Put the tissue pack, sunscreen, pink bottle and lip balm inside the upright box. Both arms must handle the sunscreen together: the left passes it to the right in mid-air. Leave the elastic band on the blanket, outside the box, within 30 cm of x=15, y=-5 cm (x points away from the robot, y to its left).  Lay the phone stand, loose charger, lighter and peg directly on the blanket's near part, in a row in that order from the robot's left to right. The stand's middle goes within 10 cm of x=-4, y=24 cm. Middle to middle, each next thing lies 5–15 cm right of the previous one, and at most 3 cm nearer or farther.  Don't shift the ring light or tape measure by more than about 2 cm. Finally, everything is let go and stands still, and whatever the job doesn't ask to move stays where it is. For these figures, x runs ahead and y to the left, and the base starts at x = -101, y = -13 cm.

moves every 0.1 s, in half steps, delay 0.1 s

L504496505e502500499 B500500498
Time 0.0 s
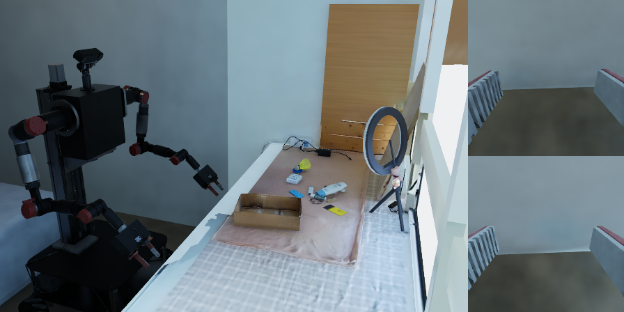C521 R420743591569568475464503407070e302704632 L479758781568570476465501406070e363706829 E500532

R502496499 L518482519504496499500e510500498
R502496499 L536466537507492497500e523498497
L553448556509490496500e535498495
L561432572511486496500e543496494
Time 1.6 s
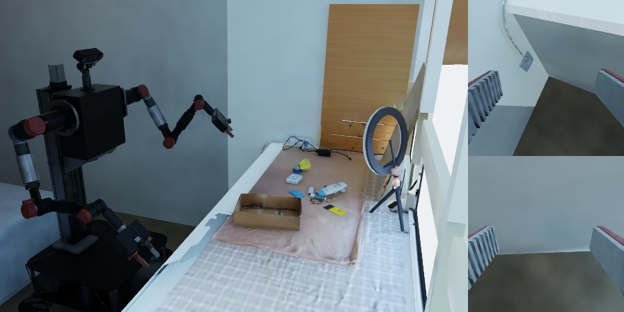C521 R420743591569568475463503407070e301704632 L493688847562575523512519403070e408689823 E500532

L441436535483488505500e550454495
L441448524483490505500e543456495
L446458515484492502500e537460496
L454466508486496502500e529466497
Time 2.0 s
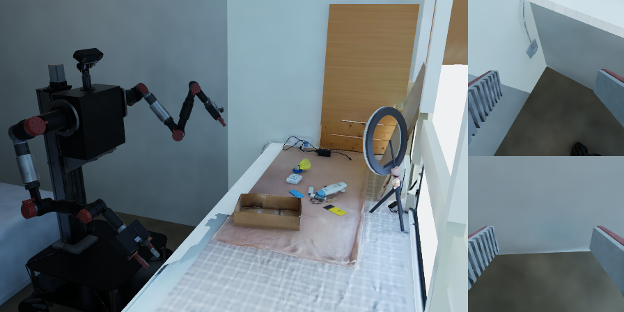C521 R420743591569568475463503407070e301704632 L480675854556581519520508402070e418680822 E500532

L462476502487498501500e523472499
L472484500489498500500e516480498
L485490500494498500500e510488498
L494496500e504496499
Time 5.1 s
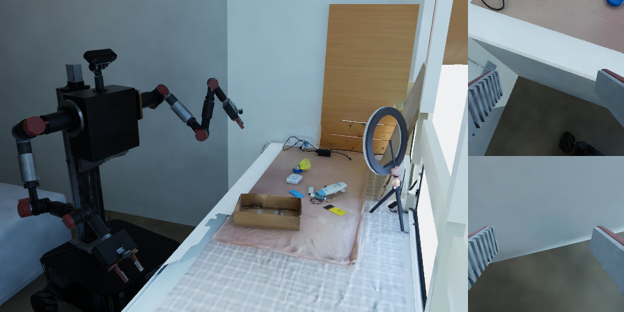C521 R407743568563568461445503416070e299704632 L511670816556583502502500400070e456674794 E500532

B513504479
B514504479
B514504479
B514504479
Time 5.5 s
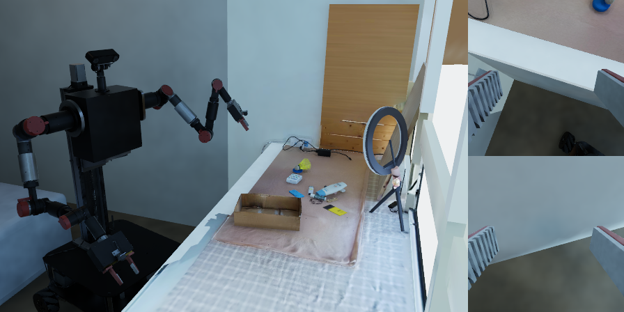C521 R403743564561568459442503419070e298704632 L518670807556583499498500400070e462674787 E500532

B514504479
B513504479
B513504479
B513503479
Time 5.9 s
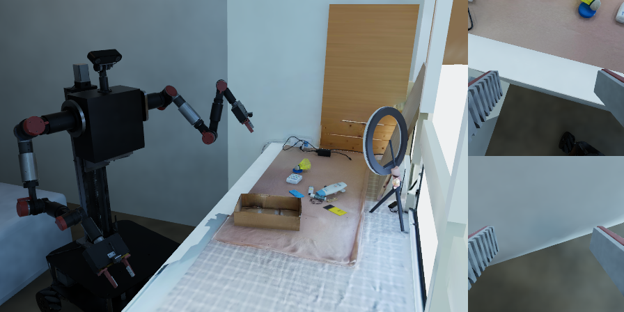C521 R400743559559568456439503421070e297704632 L524670798556583497494500400070e468674781 E500532

B514503479
B514503479
B514503479
B514503480
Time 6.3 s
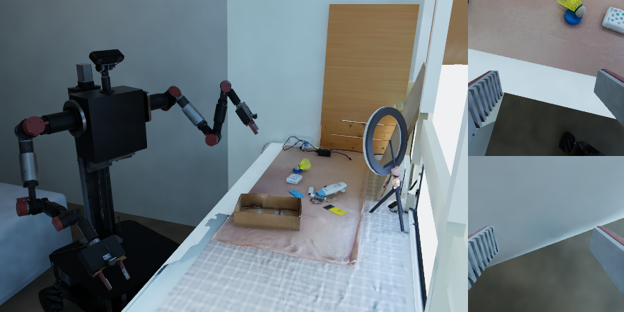C521 R396743556558568454436503424070e297704633 L530670789556583495490500400070e473674774 E500532

B514503480
B514503479
B514503479
B514503479
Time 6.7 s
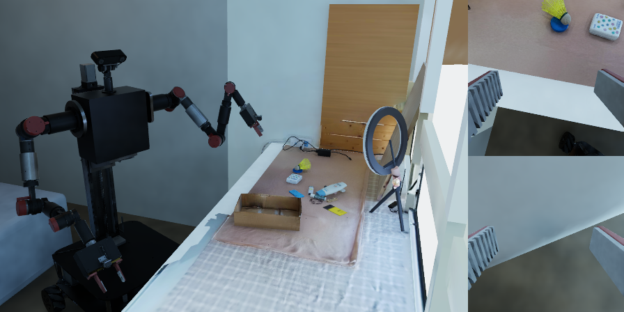C521 R393743552556568452433503426070e296704633 L536670780556583492486500401070e478674767 E500532

B514503479
B514502479
B514502479
B514502479
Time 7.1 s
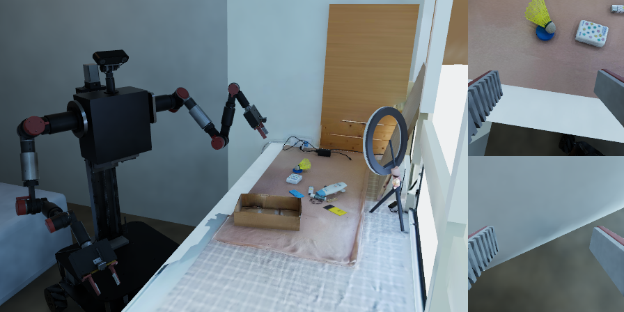C521 R389743548554568449430503429070e296704633 L541670770555583490482500402070e483674760 E500532

B514503479
B514503479
B514503479
B514503479
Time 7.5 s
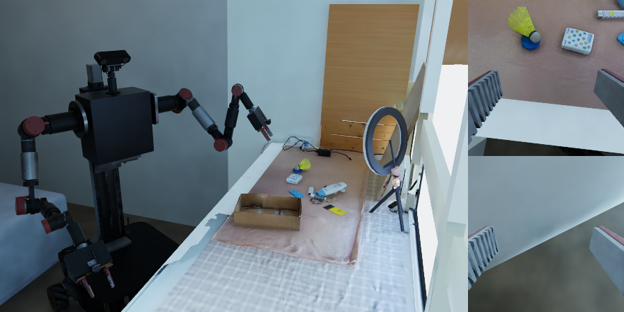C521 R385743545551568447427503432070e295704633 L546670760555583488478500402070e487674752 E500532

B514502479
B514502479
B514502479
B514503479
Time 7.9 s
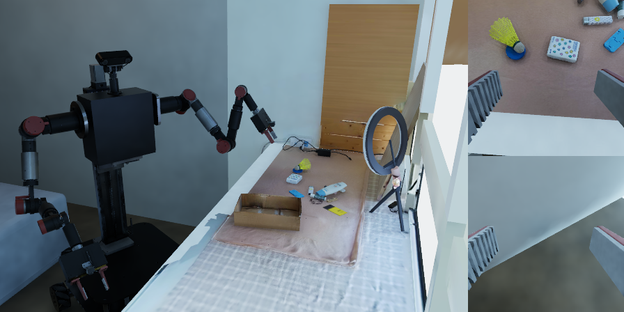C521 R380743541549568445424503435070e295704634 L550670750554583486474500403070e492674744 E500532

B514503479
B514503479
B514503479
B514503480
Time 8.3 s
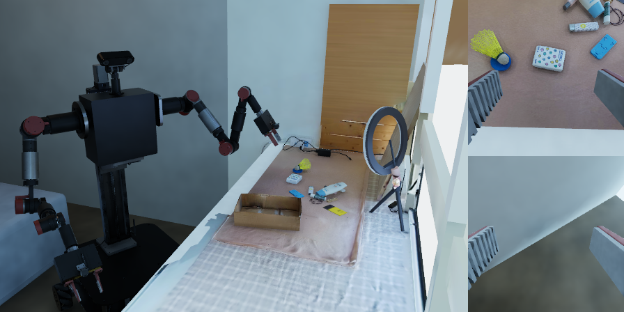C521 R376743538547568443421503438070e294704634 L554670740554583483470500405070e495674736 E500532

B514503479
B514503479
B514502479
B514502479
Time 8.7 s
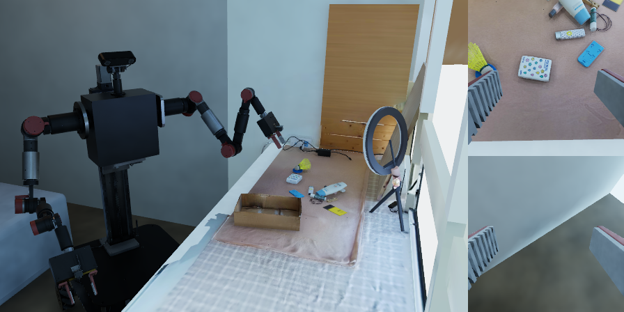C521 R371743535545568441419503441070e294704634 L558670729553583481466500406070e499674728 E500532

B514502479
B514503479
B514503479
B514503479
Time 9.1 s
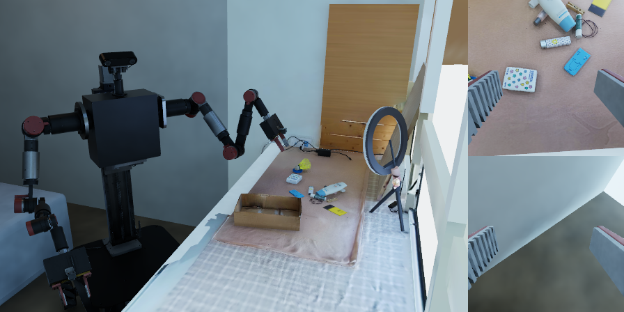C521 R367743533542568440417503444070e293704634 L561670720552583479463500407070e502674721 E500532

B514503479
B514503479
B514503479
B514503479
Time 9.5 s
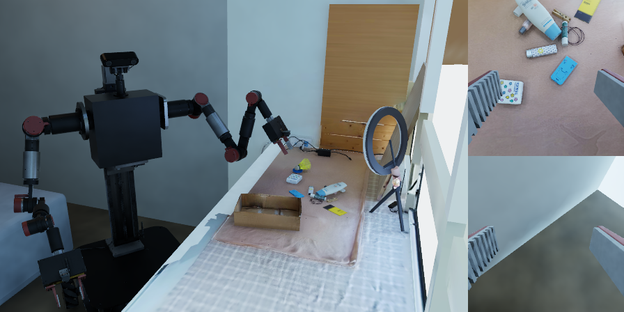C521 R362743530540568438414503448070e293704635 L564670708551583477459500409070e505674712 E500532

B514503479
B514503479
B514503479
B514503479
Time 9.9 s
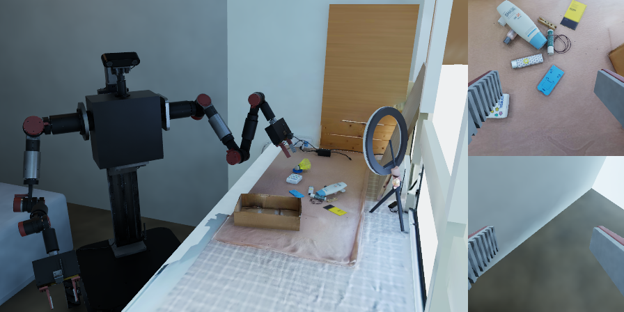C521 R357743528537568436412503452070e292704635 L566670697550583475455500411070e507674703 E500532

B515502480
B515502479
B511502485
B507501491
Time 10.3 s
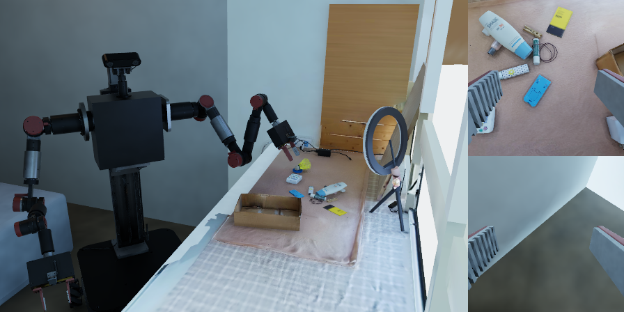C521 R353743526535568435411503455070e292704635 L568670688549583473452500412070e509674696 E500532

B503501495
hold
hold
hold
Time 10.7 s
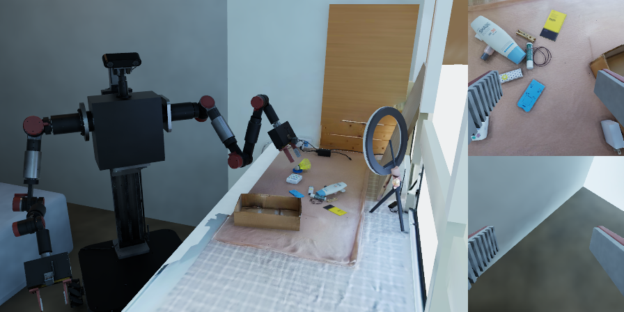C521 R351743525534568434410503457070e291704636 L568670683549583472450500413070e510674692 E503534

hold
E640571
E640571
E598528
E529501
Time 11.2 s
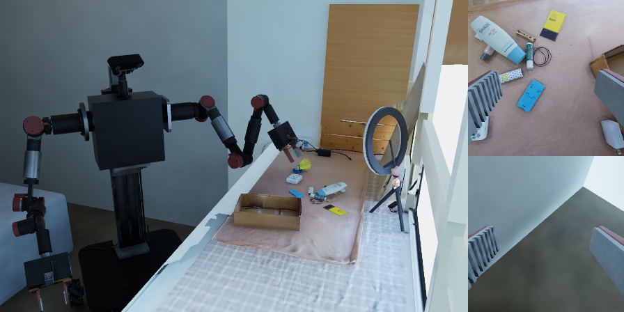C521 R351743525534568434410503457070e291704636 L568670683549583472450500413070e510674692 E523546

hold
hold
L504504505498496501500e501500502
L516512521496482508500e505498504
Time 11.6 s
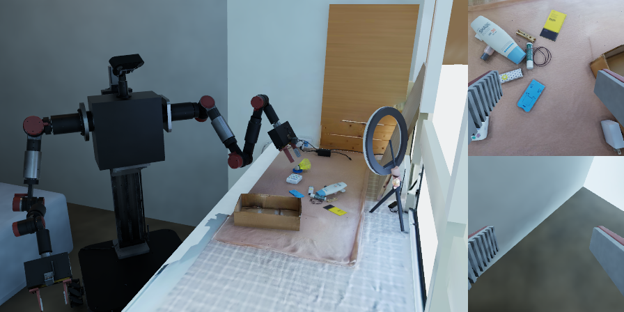C521 R351743525534568434410503457070e291704636 L569670683549583472450500413070e510674692 E528546

L528524544493464518500e510494507
L536536565491448524500e516492511
L538548581490436530500e518492514
L535558594490426533500e521490514
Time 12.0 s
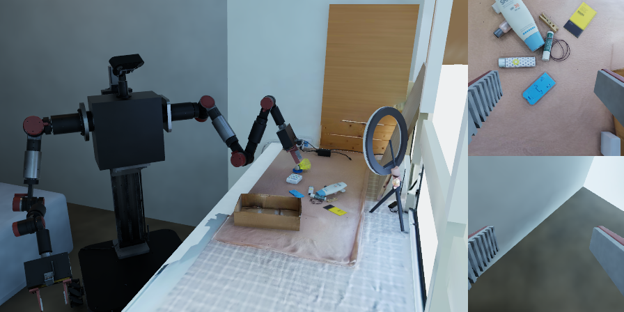C521 R351743525534568434410503457070e291704636 L574677694543588482480490403070e512673694 E528546

L527564600488420534500e521488514
L517570600489420536500e522486516
L506572595491422534500e523486518
L496570588494424532500e520488517
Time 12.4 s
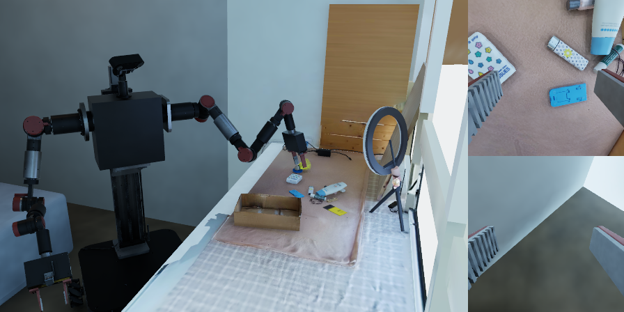C521 R351743525534568434410503457070e291704636 L578691714525597495542485410070e517670697 E528546

L488568577496432531500e519488516
L482560563496442528500e517488512
L482550546497452522500e513490510
L484536529499466516500e509494508
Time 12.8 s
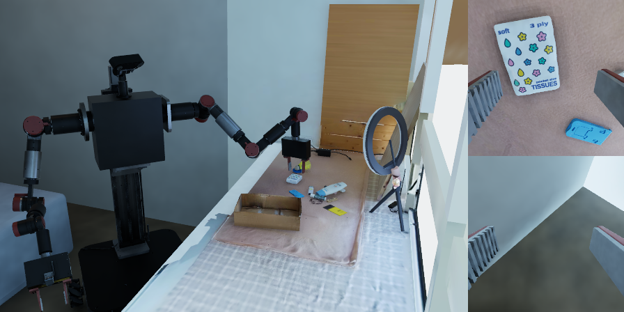C521 R351743525534568434410503457070e291704636 L575705729505600500581496441070e520668700 E528546

L490522517500482510500e505496504
L496508508501494504500e501498502
hold
hold
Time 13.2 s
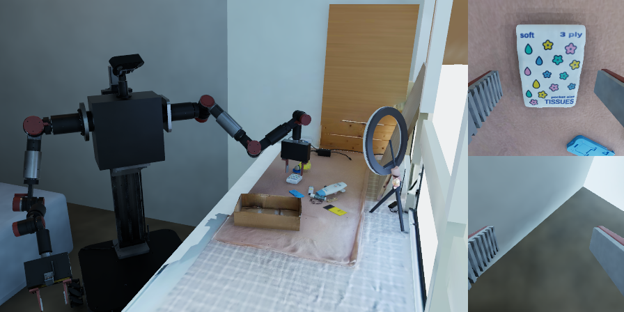C521 R351743525534568434410503457070e291704636 L574708732499600500588501452070e522667701 E528546

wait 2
L502508499
L505518496499502498500
L503524498
L500528500
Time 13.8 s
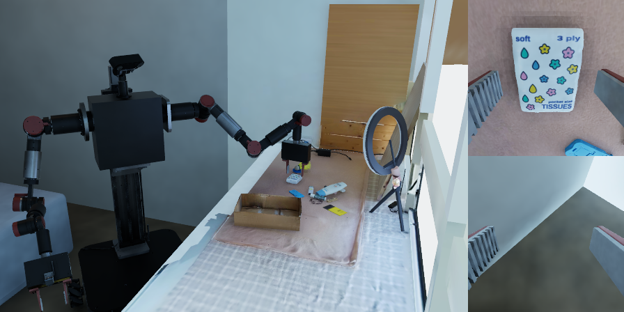C521 R351743525534568434410503457070e291704636 L575709732500600500588500452070e521667701 E528546

L500530500
L500528500
L500518500
L500512500
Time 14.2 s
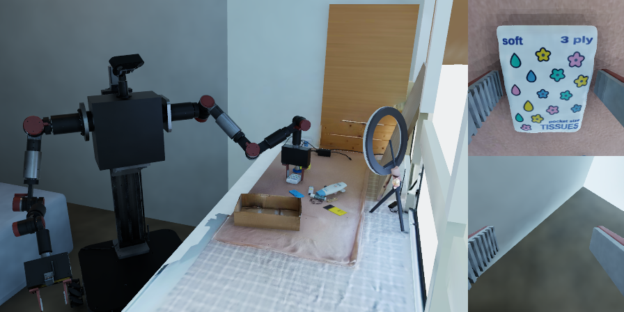C521 R351743525534568434410503457070e291704636 L575716732500600500587500451070e519670701 E528546

L500506500500500500495
L500502500500500500495
L500500500500500500490
L500500500500500500490
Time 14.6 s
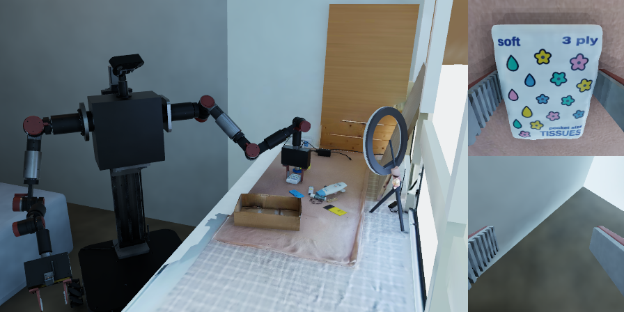C521 R351743525534568434410503457070e291704636 L575717732500600500587500451065e519670702 E528546

L500500500500500500490
L500500500500500500490
L500500500500500500490
L500500500500500500490
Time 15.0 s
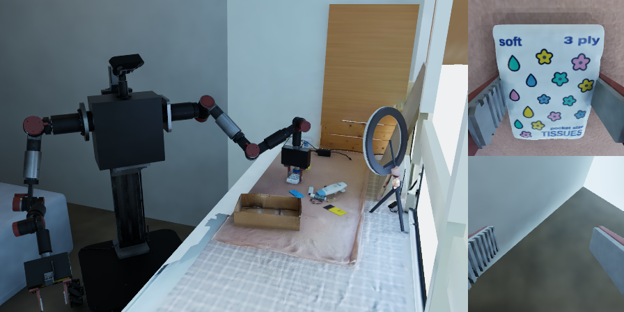C521 R351743525534568434410503457070e291704636 L575717732500600500587500451051e519670702 E528546

L500500500500500500490
L500500500500500500490
L500500500500500500495
L500500500500500500495
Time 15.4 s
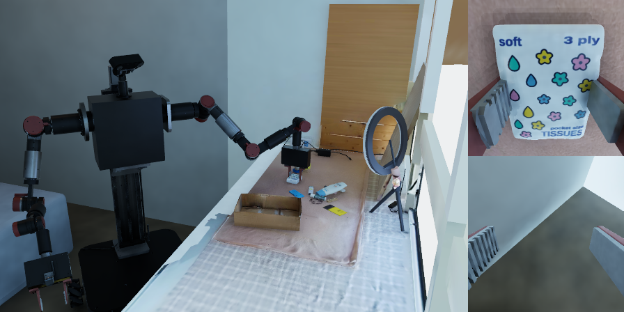C521 R351743525534568434410503457070e291704636 L575717732500600500587500451047e519670701 E528546

L500482500500500500495
L500464500500500500505
L493446470503510500500
L488434444504520499500
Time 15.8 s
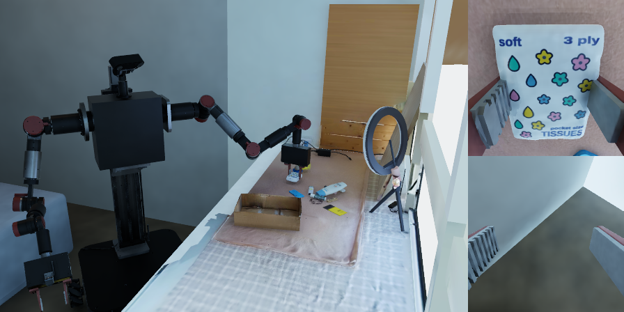C521 R351743525534568434410503457070e291704636 L574712731499600500587501450047e520669700 E528546

L489430431504524499500
L489428431504524499500
L487428432504524499500
L487430432504522499500
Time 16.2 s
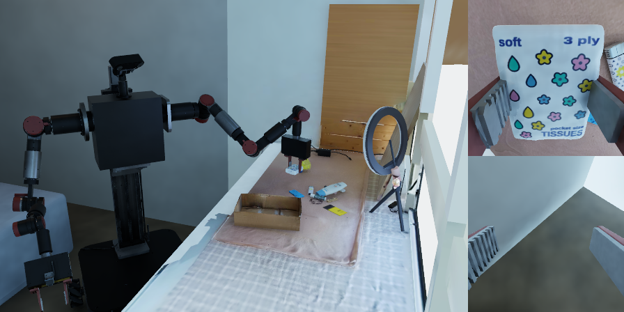C521 R351743525534568434410503457070e292704636 L572697718500600504577502436047e520663694 E528546

L488430434504522499500
L490428433504524499500
L493458460503514500500
L497490490
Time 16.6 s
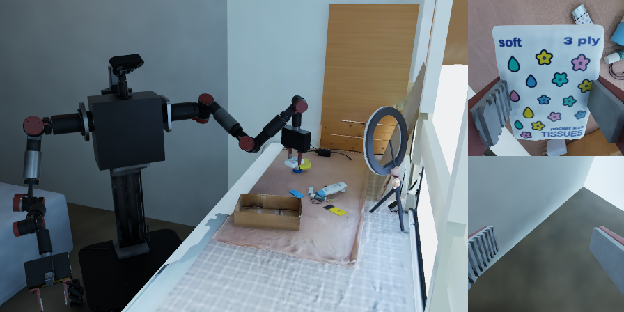C521 R351743525534568434410503457070e292704636 L570683704502600507566504425047e519656687 E528546

hold
hold
hold
L496504481502506499500e491506494
L477512430503524498500e468522477
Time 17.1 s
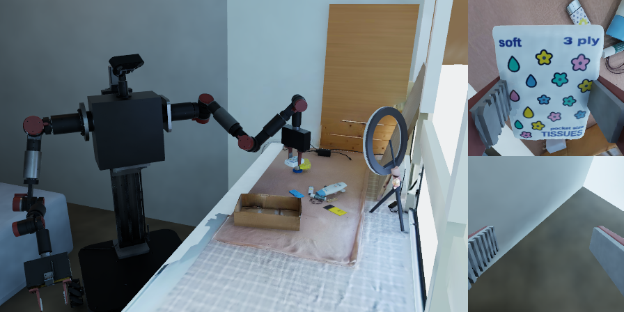C521 R350743525533568434410503457070e291704636 L569682703502600507565504424047e517656685 E528546

L446524368503546498500e437540460
L406538321501564502500e409550448
L362548301498574504500e389554448
L326548308496578508500e379552455
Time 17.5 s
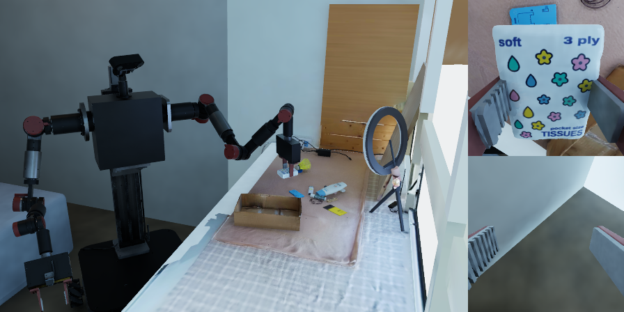C521 R351743525534568434410503457070e292704636 L555688674505600507534505406047e504663678 E528546

L314540337494574512500e385540466
L334526382493558510500e405528476
L390514433495536506500e439516488
L455506476498514504500e475506496
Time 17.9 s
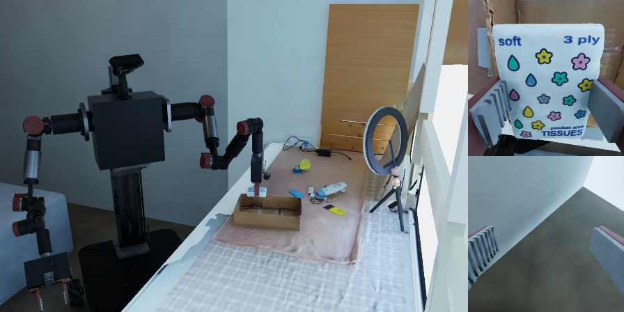C521 R350743525533568434410503457070e291704636 L521694643501600501486501401047e483670671 E528546

L490502497
hold
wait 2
L500512500
L500524500
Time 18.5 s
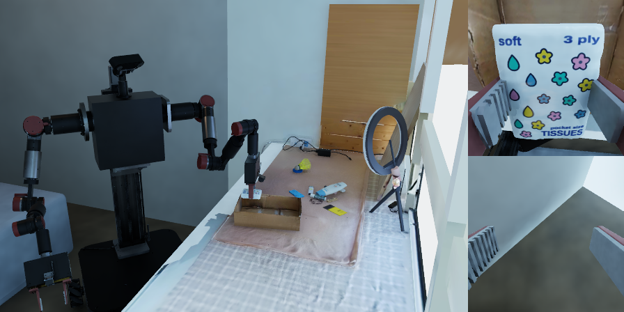C521 R350743525533568434410503457070e291704636 L517695641500600501483501402047e481672670 E528546

L501530502
L501530502
L500528500
L500528500
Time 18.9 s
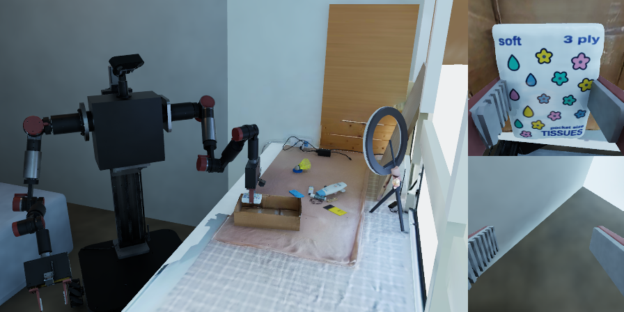C521 R350743525533568434410503457070e291704636 L518701642500600501483501401047e479675672 E528546

L500522500e484508502
L500522500e481508502
L500526500
L498530501
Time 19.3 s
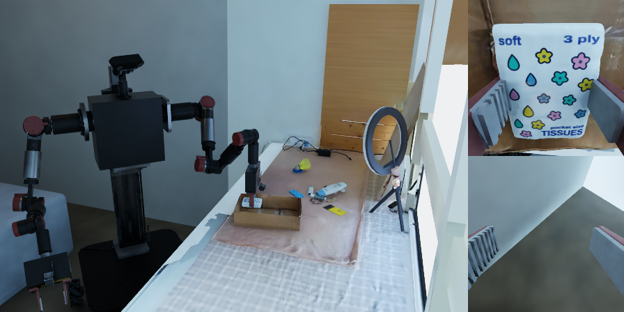C521 R350743525533568434410503457070e291704636 L518706641500600501483501401047e477677674 E528546

L498530501
L500530500
L500528500
L500520500
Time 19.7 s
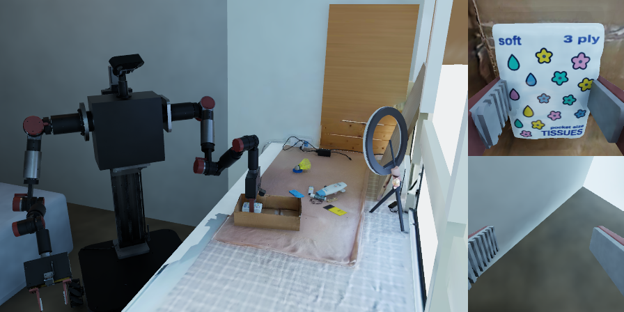C521 R350743525533568434410503457070e291704636 L518712642500600501483501401047e476680676 E528546

L500514500
L500510500
L500504500500498500520
L500502500500498500520
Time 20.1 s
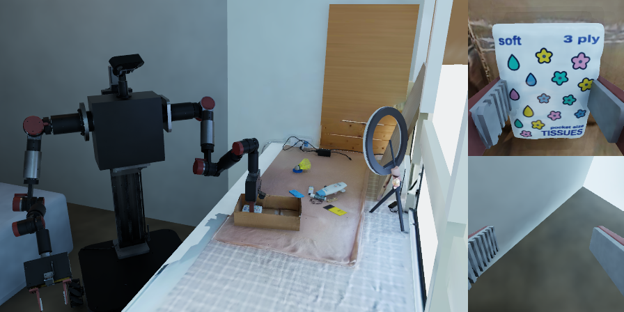C521 R350743525533568434410503457070e291704636 L518715642500600501483501401047e475681677 E528546

L500500500500500500512
hold
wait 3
L500482500
L500464500
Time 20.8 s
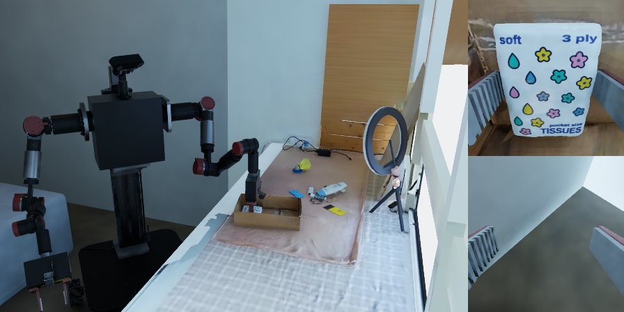C521 R350743525533568434410503457070e291704636 L518714642500600501483501401066e475680676 E528546

L500444500
L500432500
L502426499
L502426499
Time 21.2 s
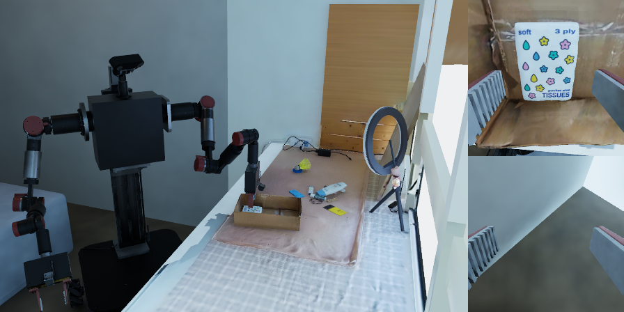C521 R350743525533568434410503457070e291704636 L517703642499600501483501401066e478675672 E528546

L533428520500514500495
L566428541501528502495e571452492
L579428548502530503494e583446500
L579426548501530504495
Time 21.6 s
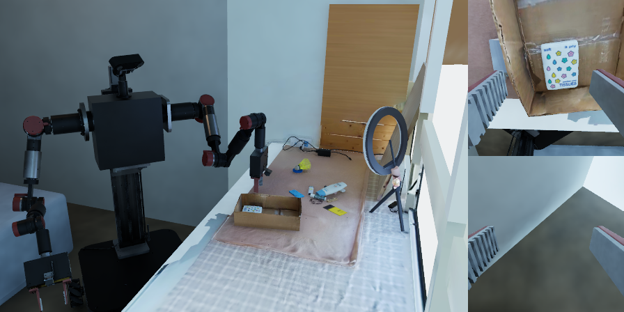C521 R350743525533568434410503457070e291704636 L526687647498600502469502405062e489665670 E528546

L577426550501532504500
L577428550500532503500
L546458528498518501500
L510490507
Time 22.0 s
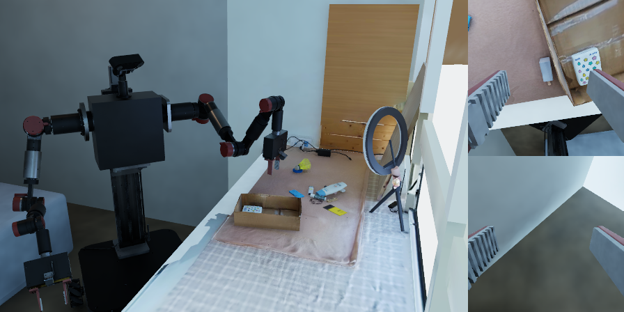C521 R350743525533568434410503457070e291704636 L542673657496600503449501414059e506654673 E528546

hold
hold
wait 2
L505508504501502502500e504504505
L521532514501508502500e512520519
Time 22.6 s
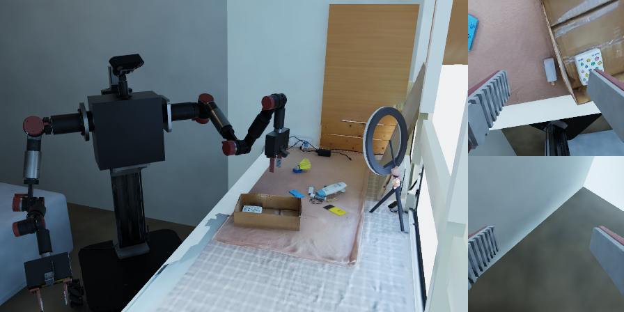C521 R351743525534568434410503457070e292704636 L543673658496600503448500414059e508654675 E528546

L539560528500518503500e520540537
L552584546498526504500e528556557
L562596563497530502500e531564574
L569600576497532500500e530564587
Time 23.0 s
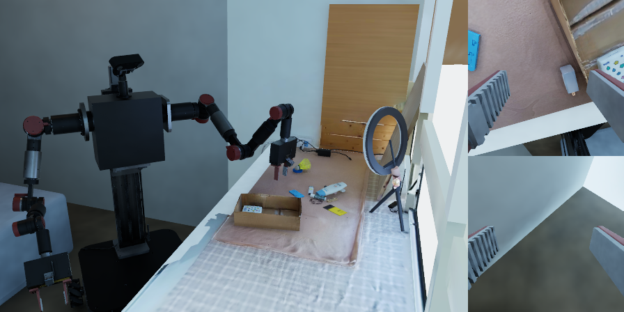C521 R350743525534568434410503457070e291704636 L551686664494600503435498424059e512662683 E528546

L571596584496534498500e529558596
L567584590498532497500e526550598
L560566587498530494500e521538592
L551548574500526493500e516526578
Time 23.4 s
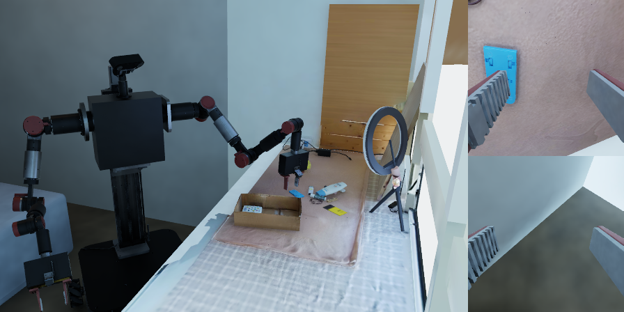C521 R350743525533568434410503457070e291704636 L564704679495600501420497441059e517673700 E528546

L540534560501520494500e511518562
L523518538500512497500e508508537
L509506516e502504516
hold
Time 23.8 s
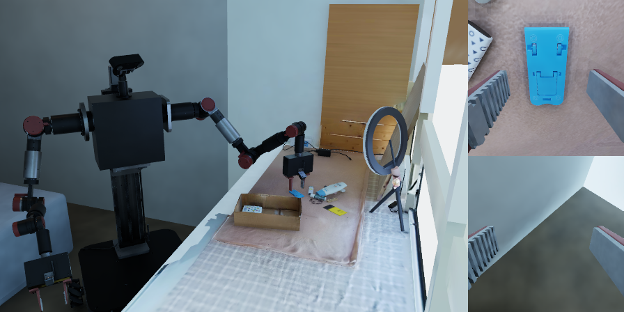C521 R351743525534568434410503457070e291704636 L573711692500600501411500454059e520677713 E528546

hold
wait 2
L499512498
L499524498
L498518501
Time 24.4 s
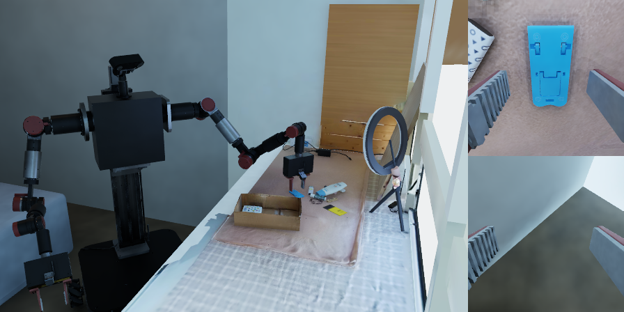C521 R351743525534568434410503457070e291704636 L573713692500600501411501454059e520677714 E528546

L498520501
L500526500
L500516500
L500508500
